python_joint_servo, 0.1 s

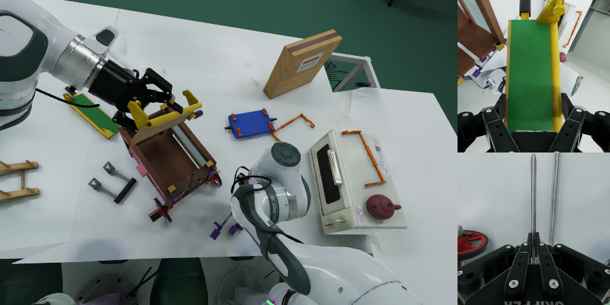R joints -17 -23 42 -150 20 130 51, 369 -212 87, 1 -1 -100, -65 -76 0, 7. L joints -8 -8 -8 -110 -61 93 -16, 440 50 411, -22 -83 -52, 32 -57 76, 73. Camera 150 11 868, 43 -18 -89, -2 -98 19
right.servo_j([-0.305, -0.401, 0.736, -2.610, 0.340, 2.269, 0.894])
right.gripper.move(0.007)
left.servo_j([-0.140, -0.146, -0.148, -1.915, -1.061, 1.629, -0.282])
left.gripper.move(0.073)

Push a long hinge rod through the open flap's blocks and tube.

right.servo_j([-0.289, -0.396, 0.700, -2.594, 0.370, 2.232, 0.835])
right.gripper.move(0.000)
left.gripper.move(0.033)
